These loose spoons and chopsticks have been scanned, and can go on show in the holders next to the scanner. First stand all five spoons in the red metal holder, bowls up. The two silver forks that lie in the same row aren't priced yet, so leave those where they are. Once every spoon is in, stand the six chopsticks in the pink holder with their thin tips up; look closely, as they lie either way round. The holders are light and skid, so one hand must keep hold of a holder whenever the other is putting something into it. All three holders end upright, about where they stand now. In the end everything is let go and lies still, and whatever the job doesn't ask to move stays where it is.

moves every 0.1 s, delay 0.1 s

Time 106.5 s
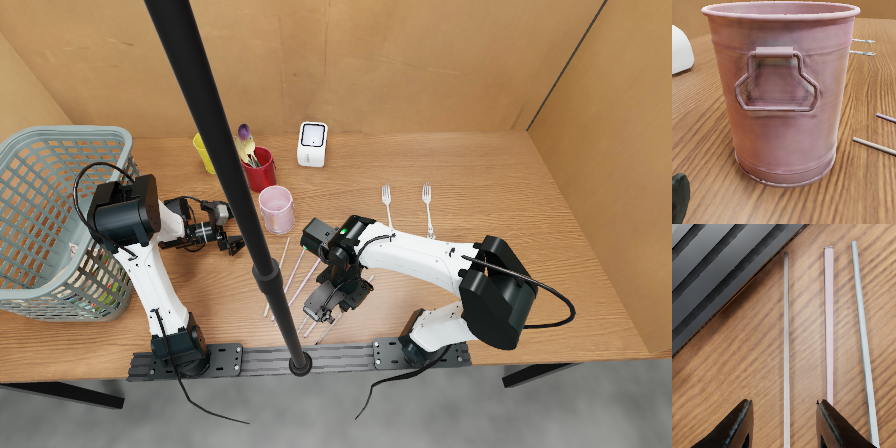C556 R502689319489598484423502564030 L442701383593511535535500406094

R503498500
R502498500
R502499500
hold
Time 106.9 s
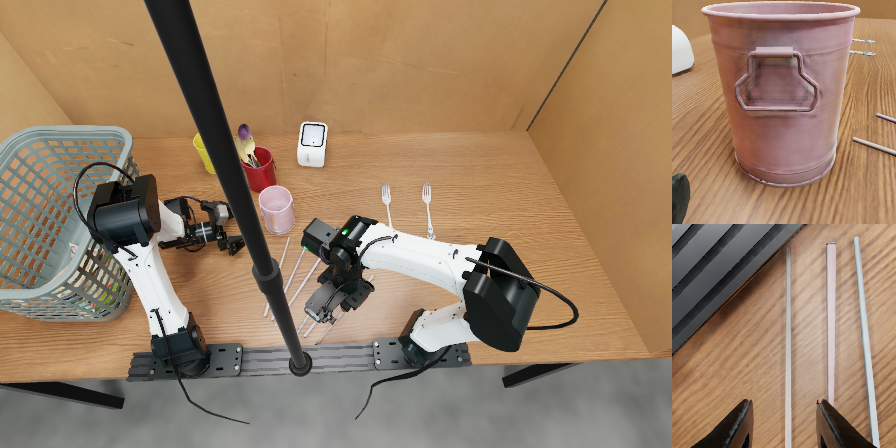C556 R503688319489598485423501564030 L442701383593511535535500406094

hold
hold
R500508500502500499500 L504501503
R501517501505500497500 L509501506
R502529503508501494500 L516504508496499500500
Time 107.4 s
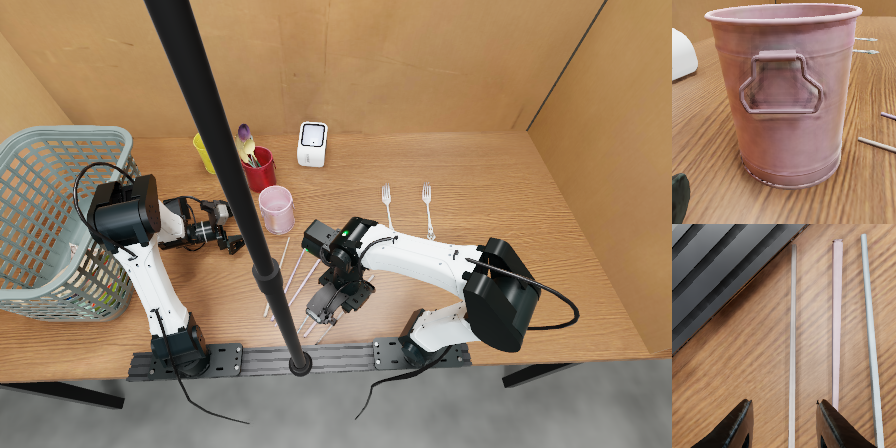C556 R503690319490599486422501563030 L441700384592511536536505407094

R502537505509502492500 L525509507492500499500
R504536505508503491500 L526513505488500498500
R506533504506504492500 L525519503485499497500
R504528504505504494500 L522520503485498498500
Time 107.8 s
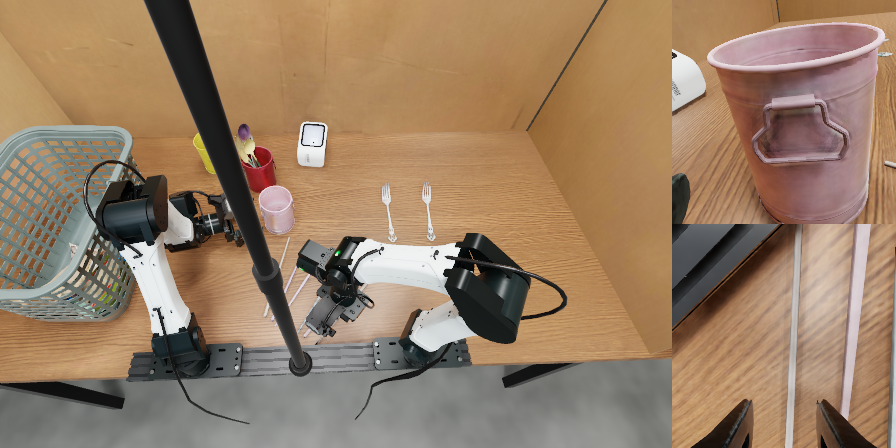C556 R504701319496600494421500561030 L447698388592510537536512407094

R503525504504504495500 L521520502486499498500
R502518503502503497500 L517518501488499499500
R501513502501503498500 L515518502491499499500
R500509502 L515516503493499500500
